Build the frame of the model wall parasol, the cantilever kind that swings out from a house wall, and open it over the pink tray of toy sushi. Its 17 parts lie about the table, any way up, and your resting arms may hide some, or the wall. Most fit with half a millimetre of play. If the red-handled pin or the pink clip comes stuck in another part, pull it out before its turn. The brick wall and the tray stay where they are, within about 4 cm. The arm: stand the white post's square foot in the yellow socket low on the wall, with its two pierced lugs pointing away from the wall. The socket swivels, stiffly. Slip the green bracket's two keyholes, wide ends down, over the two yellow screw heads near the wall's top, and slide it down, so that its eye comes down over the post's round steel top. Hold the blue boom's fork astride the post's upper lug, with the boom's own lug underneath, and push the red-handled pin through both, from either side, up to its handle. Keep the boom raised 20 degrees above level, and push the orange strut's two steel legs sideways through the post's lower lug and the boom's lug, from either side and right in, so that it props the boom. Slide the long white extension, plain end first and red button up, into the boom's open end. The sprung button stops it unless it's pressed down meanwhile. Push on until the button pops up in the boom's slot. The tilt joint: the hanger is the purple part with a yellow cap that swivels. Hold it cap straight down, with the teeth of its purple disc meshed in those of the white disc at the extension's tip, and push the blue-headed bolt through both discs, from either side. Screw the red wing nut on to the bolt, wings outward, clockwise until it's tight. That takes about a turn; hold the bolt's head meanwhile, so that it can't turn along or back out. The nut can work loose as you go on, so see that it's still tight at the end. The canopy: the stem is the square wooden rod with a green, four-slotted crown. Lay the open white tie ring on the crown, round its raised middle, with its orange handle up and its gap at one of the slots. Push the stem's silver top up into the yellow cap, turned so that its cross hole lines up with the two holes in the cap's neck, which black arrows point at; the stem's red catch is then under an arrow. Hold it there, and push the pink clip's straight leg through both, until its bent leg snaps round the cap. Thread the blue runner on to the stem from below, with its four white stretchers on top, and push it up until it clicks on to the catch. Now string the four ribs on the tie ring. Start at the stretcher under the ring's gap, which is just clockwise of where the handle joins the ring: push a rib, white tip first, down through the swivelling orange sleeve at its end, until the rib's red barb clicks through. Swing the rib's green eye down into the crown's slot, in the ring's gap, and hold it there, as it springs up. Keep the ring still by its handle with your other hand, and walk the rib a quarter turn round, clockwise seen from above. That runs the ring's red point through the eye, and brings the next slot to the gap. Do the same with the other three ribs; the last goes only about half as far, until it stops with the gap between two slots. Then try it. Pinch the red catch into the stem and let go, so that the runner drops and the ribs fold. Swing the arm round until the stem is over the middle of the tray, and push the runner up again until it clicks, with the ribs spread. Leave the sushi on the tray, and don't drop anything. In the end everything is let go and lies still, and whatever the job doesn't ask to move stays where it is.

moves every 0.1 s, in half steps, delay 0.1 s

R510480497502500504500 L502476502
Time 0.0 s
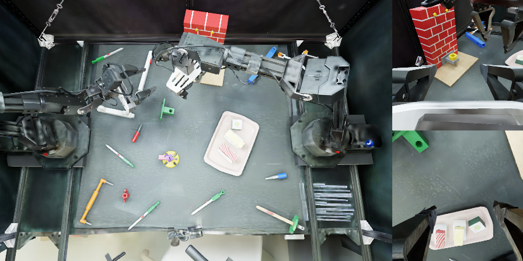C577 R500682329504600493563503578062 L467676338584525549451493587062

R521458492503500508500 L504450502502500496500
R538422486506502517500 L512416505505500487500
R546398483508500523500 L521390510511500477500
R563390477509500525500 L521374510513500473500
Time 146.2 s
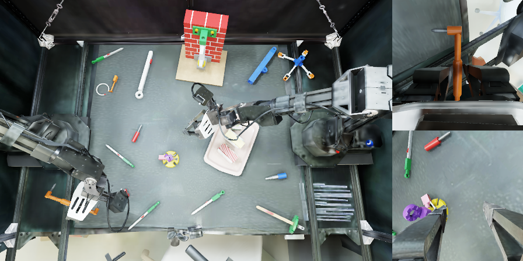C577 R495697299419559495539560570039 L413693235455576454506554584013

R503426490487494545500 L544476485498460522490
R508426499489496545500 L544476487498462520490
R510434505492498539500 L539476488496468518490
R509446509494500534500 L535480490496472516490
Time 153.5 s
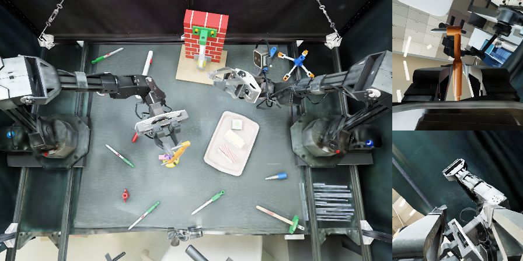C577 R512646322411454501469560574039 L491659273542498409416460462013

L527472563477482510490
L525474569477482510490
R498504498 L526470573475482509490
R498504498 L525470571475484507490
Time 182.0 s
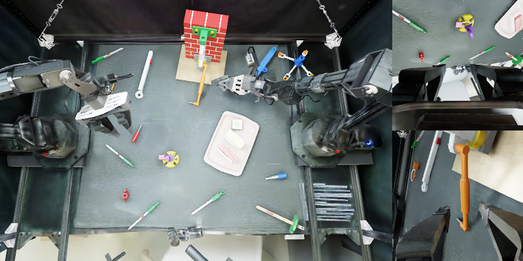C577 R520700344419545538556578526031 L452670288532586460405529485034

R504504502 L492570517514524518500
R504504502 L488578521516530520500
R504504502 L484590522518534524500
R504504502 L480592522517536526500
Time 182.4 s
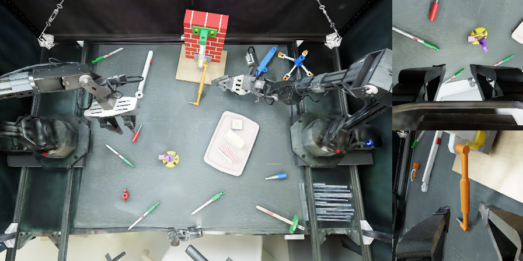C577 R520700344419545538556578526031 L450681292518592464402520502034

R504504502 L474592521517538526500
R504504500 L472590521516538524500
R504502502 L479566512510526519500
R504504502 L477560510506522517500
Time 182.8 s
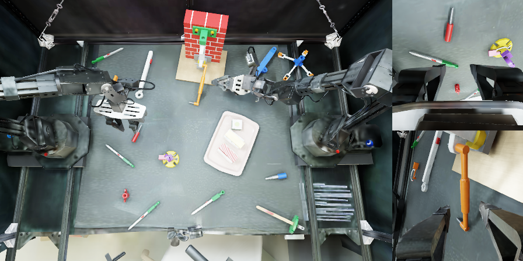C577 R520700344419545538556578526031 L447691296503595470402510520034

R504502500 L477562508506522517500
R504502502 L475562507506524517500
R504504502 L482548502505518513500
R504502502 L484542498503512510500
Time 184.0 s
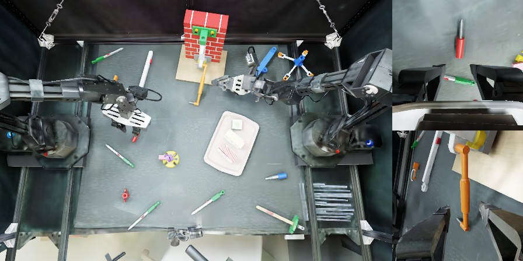C577 R520700344419545538556578526031 L445706297492596475406501535034

R504502502 L487520495499504506500
R504504502 L486516497499504506500
R504504502 L486516497499504506500
R504504502 L486516497499504506500
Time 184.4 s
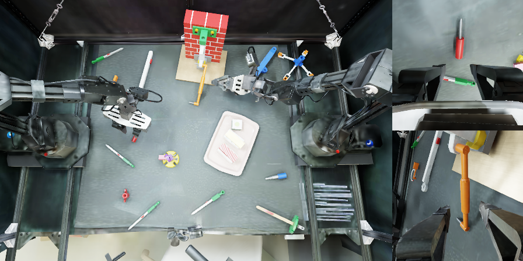C577 R520700344419545538556578526031 L445707297492597475406501535034

R504504502 L486516497499504506500
R504504502 L486516497501504506500
R504504500 L486516497501504506500
R504506500 L486516499499502508500
R502504500 L486516497499504506500
R502504498 L488514499501504506500
L488514499501502506500
R504504500 L486514497499502506500
R504504500 L486516497499504506500
R502504500 L488514497499504506500
L488514497501502506500
R502504498 L488514497501504506500
L488514499499502506500
L488514497499504506500
R500504498 L488514499501504506500
L488514497499504506500
L488514497499502506500
R502504498 L488516497499502506500
L488514499501504506500
L488514499501504506500
L486520497501504506500
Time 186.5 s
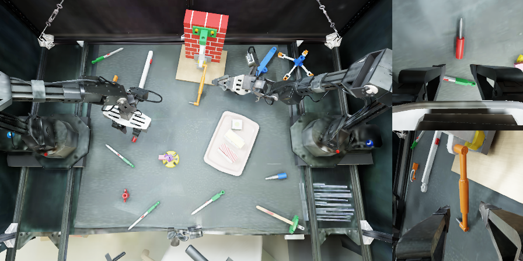C577 R521700345420546538557578525031 L444707297491597475407501536034

L485526494499504506500
L483528494499506508500
L483530492499506508500
L483530490499506508500
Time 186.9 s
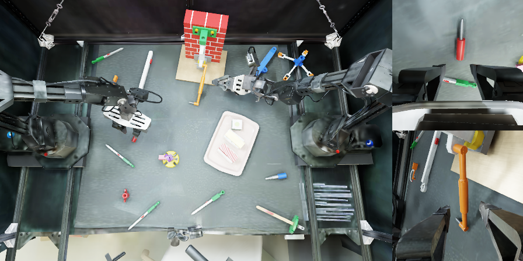C577 R521700345420546538557578525031 L444709296491596475407501536034

L483530490501504508500
L481530492501506508500
L481532492501506508500
L481530492499506508500
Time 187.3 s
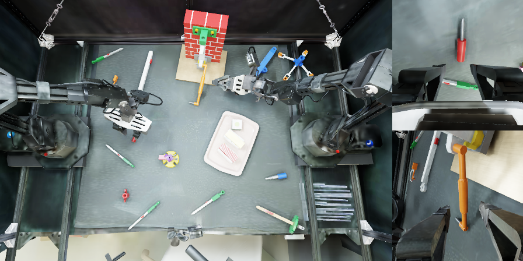C577 R521700344420546538557578525031 L444711296490596475407500537034

L481530492499506508500
L479530492501506508500
L481530492501504508500
L481530492501504508500
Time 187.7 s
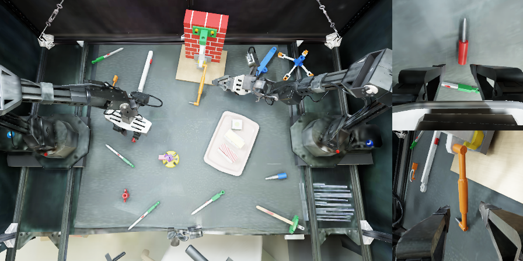C577 R521700345420546538557578525031 L443713295489596476407499537034

L481532494499504508500
L483528494499504506500
L483528494499504506500
L485530494499504506500
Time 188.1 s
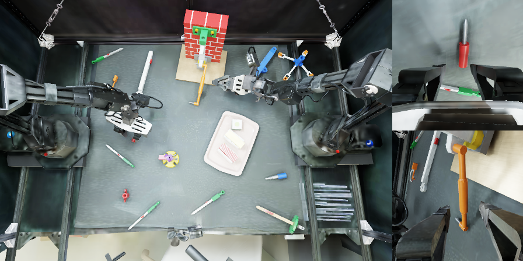C577 R521700345420546538557578525031 L443716295489596476407499537034

L481530494499504506500
L483530494499504506500
L483530494501506506500
L481528494499506508500
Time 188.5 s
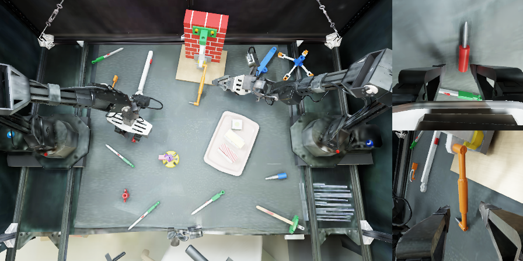C577 R521700344420546538557578525031 L443719295489596476407499537034

L483522494499504506500
L481518494499504506500
L482516496499504506465
L500500500500500500465
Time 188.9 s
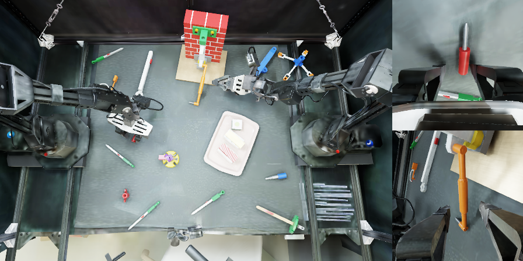C577 R521700344420546538557578525031 L443720295489596476407499538022

L500500500500500500478
L498502500500500500485
L496504502500502502485
L494506501502502502485
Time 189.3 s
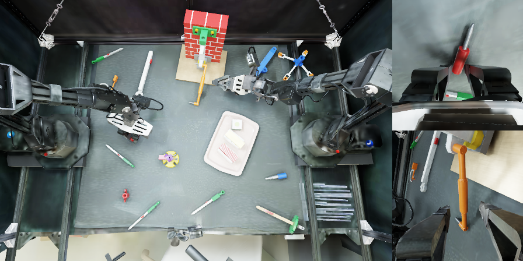C577 R521700344420546538557578525031 L443719294490596475407500537016

L494508501
L496506502
L496484502
L496462502
L512436505502496502490
L525424507506492503490
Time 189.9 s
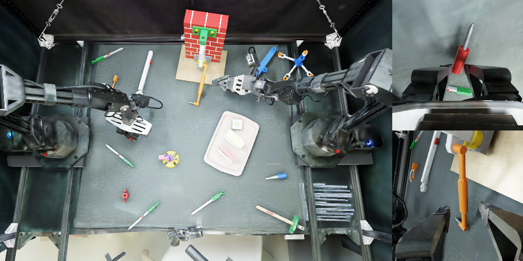C577 R521700344420546538557578525031 L444712294491596475407500536016

L549444509510482501490
L565468509512476501490
L560486506510480501490
L564496503510478501490
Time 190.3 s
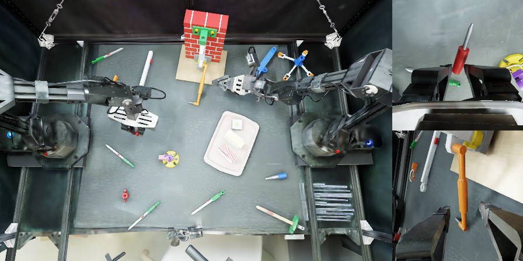C577 R521700344420546538557578525031 L454703296495598479402500521016

L570502503512474501490
L564506501510480499490
L565508493508480499490
L572510488506476499490
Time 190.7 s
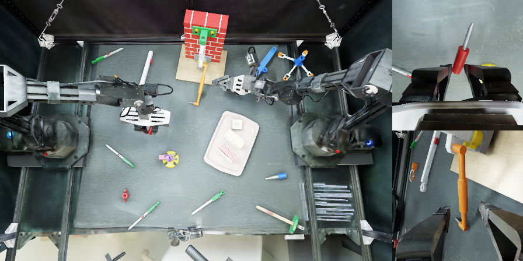C577 R521700344420546538557578525031 L465701297500599483400500504016

L566510485506478499490
L565512473504478498490
L568514463502476500490
L569514455502478500490
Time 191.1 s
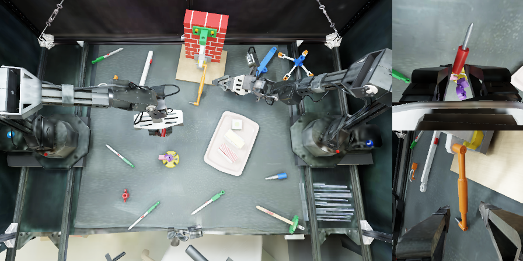C577 R521700344420546538557578525031 L478701293504599485401502486015

L564516446500480500490
L559518438498482500490
L556520432496480500490
L548522427494482501490
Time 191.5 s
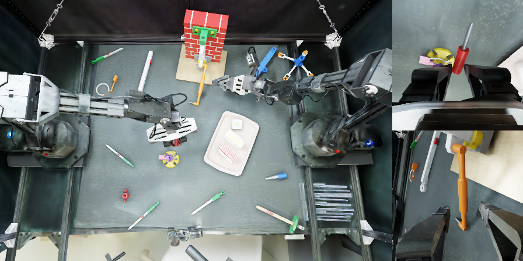C577 R521700344420546538557578525031 L488702283507598484404502471015

L544524424494482501490
L542524424494484503490
L526522448496490502490
L521524454498492502490
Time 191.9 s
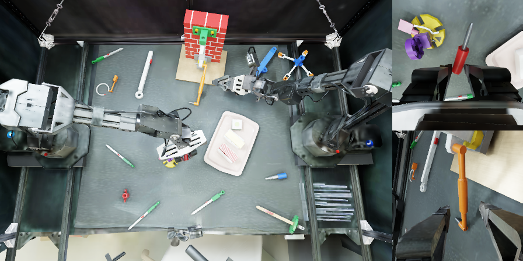C577 R521700344420546538557578525031 L495704273509598480408500462015

L520528460498490502490
L521528458496490502490
L515528457498492504490
L511520471
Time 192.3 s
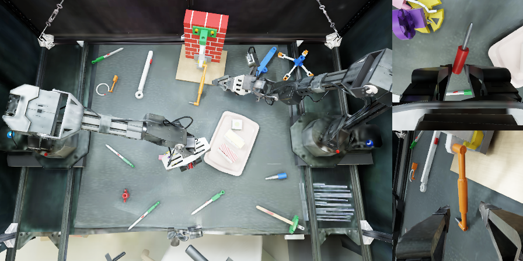C577 R521700344420546538557578525031 L499708266510597478411498454015

L505524487
L504524498500500500490
L502528502
L499528506502498502490
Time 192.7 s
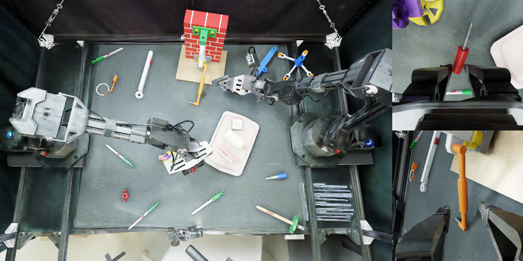C577 R521700344420546538557578525031 L500710264510597477412498453015

L497530510
L495532512502498502490
L497530512
L493528511
